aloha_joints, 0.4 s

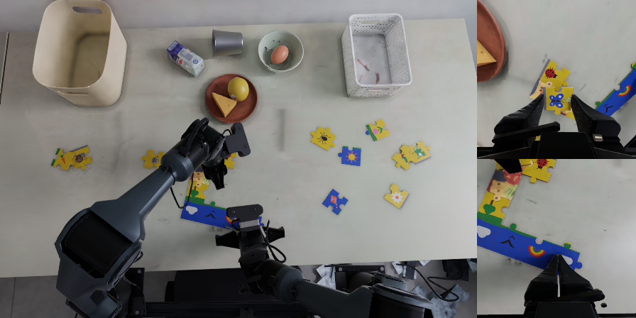R joints 76 107 -46 -40 32 103, 156 -20 16, 39 6 -92, 11 -99 -2, 0. L joints -36 120 -81 -1 56 39, 319 66 46, 2 -1 -100, -96 -28 -1, 52. Camera 156 7 834, 21 -1 -98, -1 -100 0
[-0.627, 2.092, -1.411, -0.025, 0.986, 0.673, 0.52, 1.321, 1.860, -0.808, -0.695, 0.557, 1.802, 0.00]

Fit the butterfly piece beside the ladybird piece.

[-0.718, 2.258, -1.688, -0.028, 1.111, 0.911, 0.50, 1.318, 1.873, -0.813, -0.674, 0.565, 1.786, 0.00]
